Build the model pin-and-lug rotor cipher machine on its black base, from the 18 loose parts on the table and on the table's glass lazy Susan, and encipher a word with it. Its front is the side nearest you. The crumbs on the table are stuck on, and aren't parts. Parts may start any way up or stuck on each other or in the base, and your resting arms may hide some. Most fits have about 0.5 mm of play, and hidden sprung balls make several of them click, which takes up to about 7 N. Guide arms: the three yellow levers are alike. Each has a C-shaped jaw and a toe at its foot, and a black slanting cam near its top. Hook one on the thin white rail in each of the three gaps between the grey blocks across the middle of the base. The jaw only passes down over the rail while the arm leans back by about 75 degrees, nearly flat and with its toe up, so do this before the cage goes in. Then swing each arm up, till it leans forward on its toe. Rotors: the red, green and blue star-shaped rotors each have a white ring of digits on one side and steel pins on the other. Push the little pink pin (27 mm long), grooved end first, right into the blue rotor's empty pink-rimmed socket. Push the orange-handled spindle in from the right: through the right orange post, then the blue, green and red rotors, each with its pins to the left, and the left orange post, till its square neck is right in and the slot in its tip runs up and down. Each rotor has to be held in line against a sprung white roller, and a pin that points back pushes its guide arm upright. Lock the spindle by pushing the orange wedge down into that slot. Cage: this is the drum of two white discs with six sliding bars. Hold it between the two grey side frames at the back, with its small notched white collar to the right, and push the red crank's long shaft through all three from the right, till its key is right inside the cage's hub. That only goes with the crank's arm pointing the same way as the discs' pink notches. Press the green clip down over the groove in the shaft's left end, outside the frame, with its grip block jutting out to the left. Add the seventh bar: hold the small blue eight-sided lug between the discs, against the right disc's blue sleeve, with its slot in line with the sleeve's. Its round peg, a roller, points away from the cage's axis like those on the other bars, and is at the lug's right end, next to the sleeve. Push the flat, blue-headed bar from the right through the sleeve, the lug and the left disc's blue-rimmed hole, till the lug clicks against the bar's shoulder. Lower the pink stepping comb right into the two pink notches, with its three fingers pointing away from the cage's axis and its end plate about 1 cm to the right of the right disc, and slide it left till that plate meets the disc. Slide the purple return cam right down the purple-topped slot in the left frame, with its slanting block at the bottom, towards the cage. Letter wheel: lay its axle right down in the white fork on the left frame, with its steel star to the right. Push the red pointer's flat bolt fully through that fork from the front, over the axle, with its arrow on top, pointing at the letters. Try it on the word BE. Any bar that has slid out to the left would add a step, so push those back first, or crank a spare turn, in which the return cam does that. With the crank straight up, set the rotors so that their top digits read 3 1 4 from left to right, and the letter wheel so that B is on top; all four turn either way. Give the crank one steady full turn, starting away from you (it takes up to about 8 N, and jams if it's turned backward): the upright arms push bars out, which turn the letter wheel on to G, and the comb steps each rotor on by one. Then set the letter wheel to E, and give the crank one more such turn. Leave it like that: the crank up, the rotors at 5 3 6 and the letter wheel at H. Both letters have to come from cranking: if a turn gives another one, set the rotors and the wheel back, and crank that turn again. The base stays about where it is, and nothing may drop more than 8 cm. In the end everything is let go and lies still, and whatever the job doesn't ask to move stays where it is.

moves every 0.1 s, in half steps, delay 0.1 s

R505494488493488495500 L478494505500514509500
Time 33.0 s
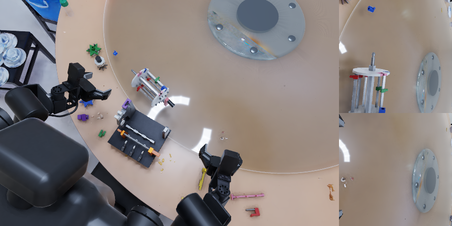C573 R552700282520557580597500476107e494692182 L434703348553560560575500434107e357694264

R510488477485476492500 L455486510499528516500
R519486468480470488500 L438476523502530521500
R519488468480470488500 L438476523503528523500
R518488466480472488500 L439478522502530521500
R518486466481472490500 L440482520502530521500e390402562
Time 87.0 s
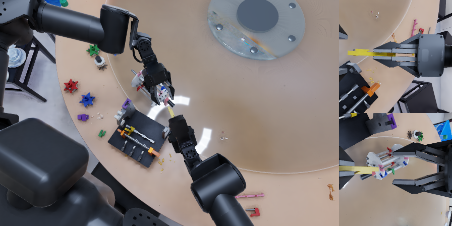C573 R508688302475562574592491539008e554628186 L500680318531578446409509460043e399615346

L510500497
L505500497
hold
hold
hold
L506516490503502501481
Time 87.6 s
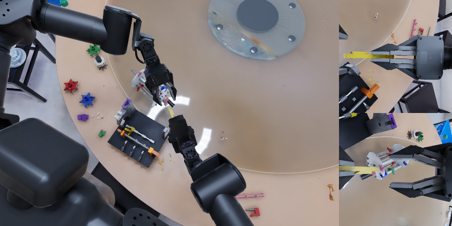C573 R508688302475562574592491539008e554628186 L501680318531578446409509460043e401616345

L510528481504502500481
L510534477504502503486
L506528481
L506522486
L504518491
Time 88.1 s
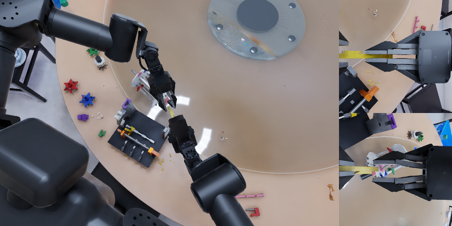C573 R508688302475562574592491539008e554628186 L503686314530579447408509461025e404617345

L503516492
L503514494
L502512495
L502510495
L503512496
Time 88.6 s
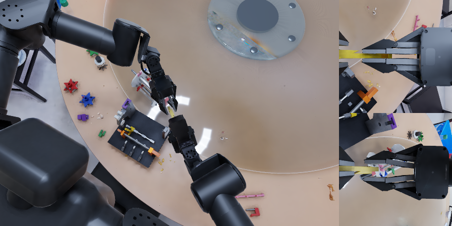C573 R508688302475562574592491539008e554628186 L504689312530579447408509461025e406619344

L503512494
L501508497502500499476
L500502500502500499476
L498502501500500500486
L498500501500500500488
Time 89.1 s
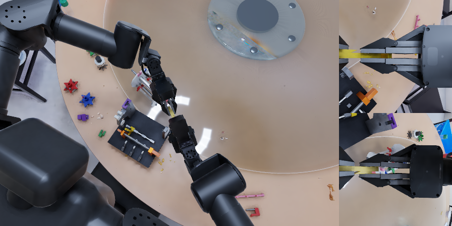C573 R508688302475562574592491539008e554628186 L505690311530580447408509461013e407619344

L498500501500500500488
L498500501500500500488
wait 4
R502500499500500500514
R502500499500500500510
R502500499500500500508
hold
hold
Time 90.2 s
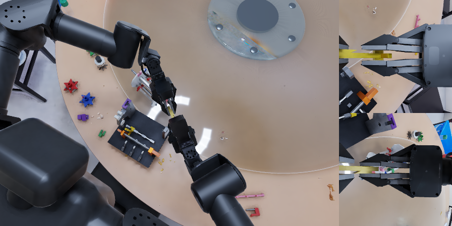C573 R508687302475562575592491539017e554626185 L504690311530580447408509461013e406619344

hold
R505490488
R509480475
R510476468
R510476468
R506486481
R501496493
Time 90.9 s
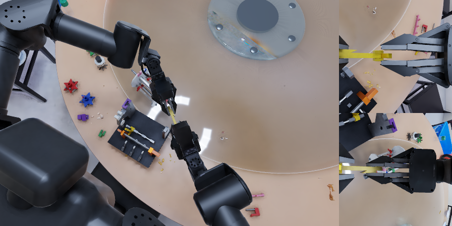C573 R511682296475562574592491539017e551617180 L504690311530579447408509461013e406619344

hold
hold
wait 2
R506488486
R512478471
R525486453495496507500
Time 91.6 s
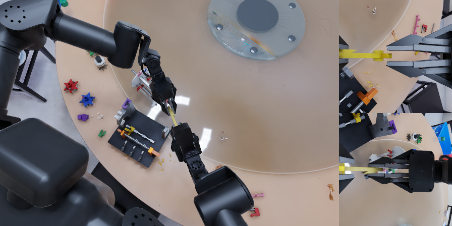C573 R511680293474561575592491539017e548611177 L504690311530579447408509461014e406619344

R533496442490492516500
R544502446489496517500
R547512447490496516500 L494502501503510501490
R546518445490494516500 L485502501504520503490
R551524442489494517500 L481504503504524503490
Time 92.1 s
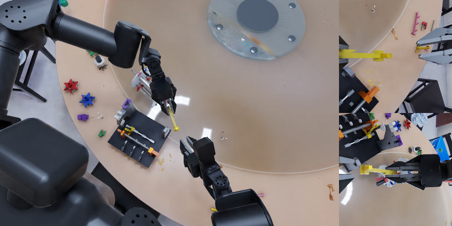C573 R519680279459562567588509546017e540599170 L503690311525580446406509468014e407620344

R533516467493498508500 L490504503503514501490
R533520467493498508500 L487512500503514501490
R535524455491494514500 L478520500504522503490
R550532445489496517500 L472526503502524504490
R547536447488494520500 L470534502502524504490
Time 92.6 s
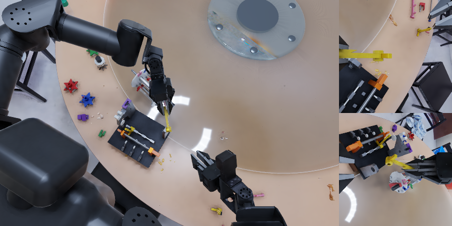C573 R529686266446560559583525550017e540600171 L498693312513583445401509489014e409622344

R543540448488492520500 L467540501505526504490
R540540452489492517500 L467542501505526504490
R531546459486492521500 L465550502502528504490
R520552465486490525500 L459560503503532505490
R511538478490494519500 L469548500503522505490
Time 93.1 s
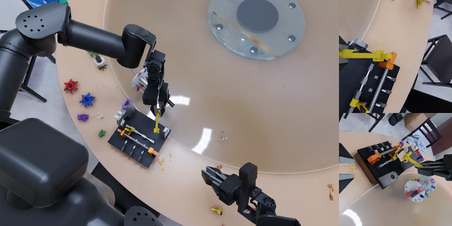C573 R536695256431554548572544553017e544605173 L490704312498585447401506514014e412628343

R506518490495498507500 L471548501504522503490
R502504499 L463558503504528503490e512546492
L469552500502522504490e508546494
L478546496502520504490
L479544499504524503490
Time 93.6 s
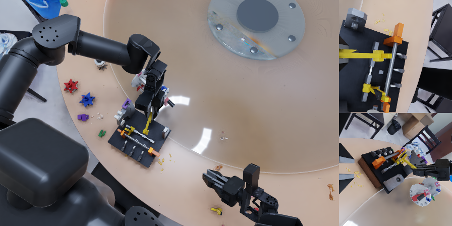C573 R537697255429553547570547553017e546609175 L482716313484587453407503536014e416637341

L478546498502524504490
L485530501501514502490
L491524500501506502490
L494524501501506502490e501530493
L492526497499506503490e500534491
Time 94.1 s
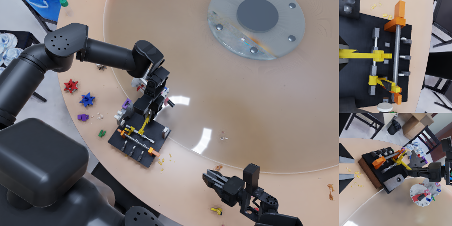C573 R537698255429553546570548553017e546609175 L479723314478588457411500546014e419641339

L496520493497504499490
L496516497
L497512499500502500490
L497512499
L496514497501504502490
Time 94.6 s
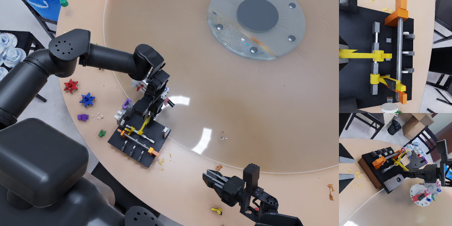C573 R537698255429553546570548553017e546609175 L479726313477587457412501548014e419646337

L495514498e499524494
L495512498e495524494
L498506496
hold
hold
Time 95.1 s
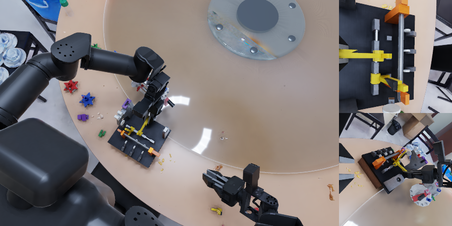C573 R537698255429553546570548553017e546609175 L478728313476587458413500550014e419649336

hold
L496506502
L496510502
L498510501
L499506498
L501502497
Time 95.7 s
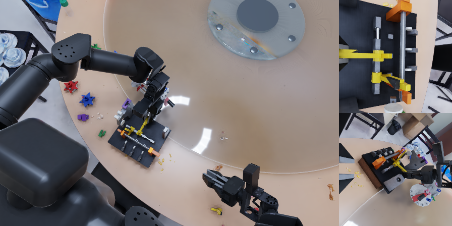C573 R537698255429553546570548553017e546609175 L478730313476587458413500549014e419650336

hold
hold
L500500496
L500500496
hold
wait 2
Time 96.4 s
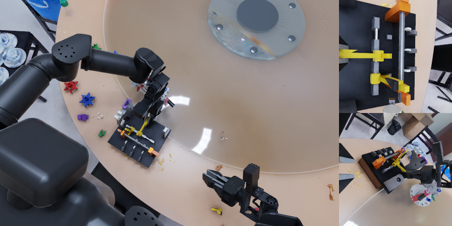C573 R537698255429553546570548553017e546609175 L478730313476587458413500549014e420650336

hold
L500500500
L498500501
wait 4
L500504500
L500508500
L500512500
L500512500
L500512500
L500512500e500520491
L500512500e498522492
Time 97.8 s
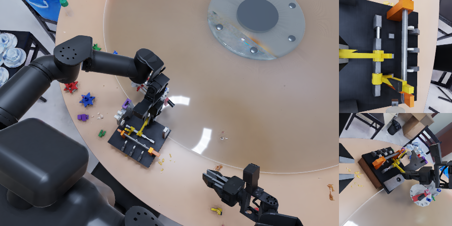C573 R537698255429553546570548553017e546609175 L478733313476587458413500550013e420651335

L500510500
L500506500
hold
hold
hold
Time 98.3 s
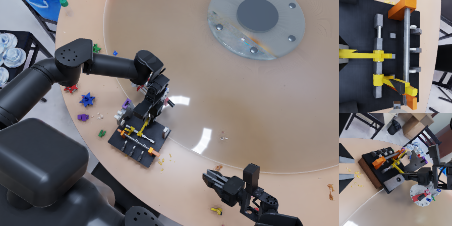C573 R537698255429553546570548553017e546609175 L478734313476587458413500549014e418652336

L498494496514502493490
L497486495527502484490
L494474492532502479490
L492474488533502481490
L491474487533502481490
L492476484533502481490
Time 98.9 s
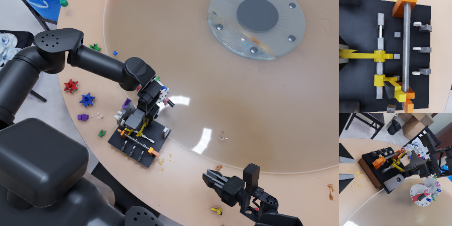C573 R537698255429553546570548553017e546609175 L477730312491598485413500549013e408645342

L489478483532502479490
L488480481531502482490
L487482480531502482490
L487482480533502481490
L486484478531502482490
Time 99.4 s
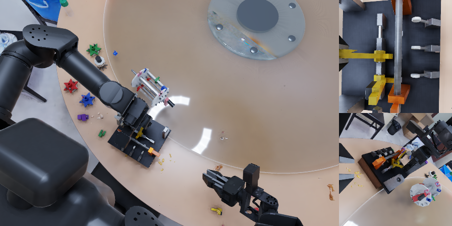C573 R537698255429553546570548553017e546609175 L475725309509598516413500549013e403641344

L485486476531502482490e524496494
L484490473518502491504e522494495
L482492469
L483494471
L484496474
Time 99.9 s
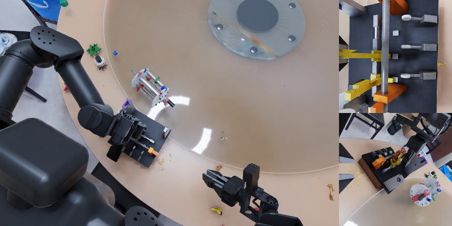C573 R537698255429553546570548553017e546609175 L472722304517594529413500550014e406641343

L486498478
L490500485
L491502487
L490502485
L489502483
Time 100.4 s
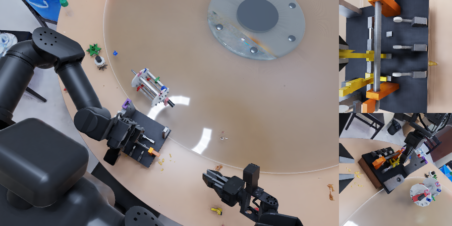C573 R537698255429553546570548553017e546609175 L471722301517594529413501550014e406642343

L488502481
L489504483
L491504487
L493504490
L495504494
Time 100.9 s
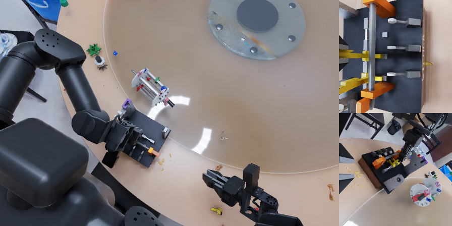C573 R537698255429553546570548553017e546609175 L470722299518594529413501550014e407643343

L495504494
L495502494
L495502496
L496502497
hold
L497502499500500500514
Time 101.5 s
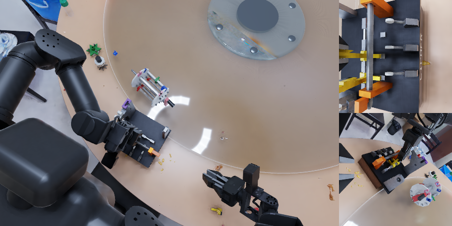C573 R537698255429553546570548553017e546609175 L469722299517594529414500550014e407643343

L498502501500500500509
L504498503502500499506
L505496504
L505496504
hold
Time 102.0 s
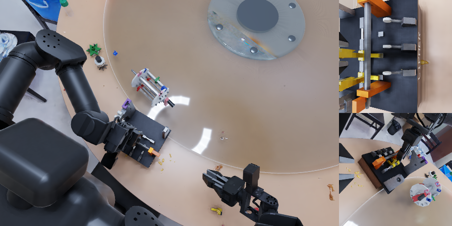C573 R537698255429553546570548553017e546609175 L469722298517594529414500551022e407643343

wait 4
L497486495
L494470489
L493462486
L494462488
L476456488489500506522
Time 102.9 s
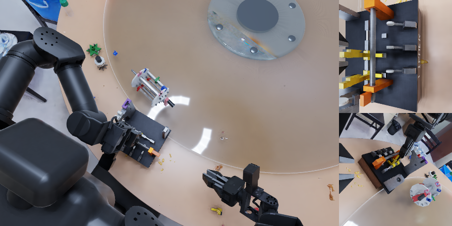C573 R537698255429553546570548553017e546609175 L468716297517594530413500550022e405640344

L458448488480500510522e453454518
L450460499478500509516e433456519
L454478508480500508500
L457492509482498509500
L471494506489500506500
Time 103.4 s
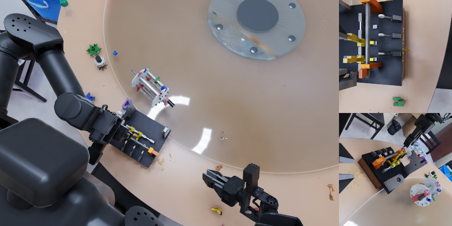C573 R537698255429553546570548553017e546609175 L455708297506599512413500550044e393634346

L477502503491500505500
L480508501489500506500
L483508502491500505500
L486508503493500504500
L487508500493500504500
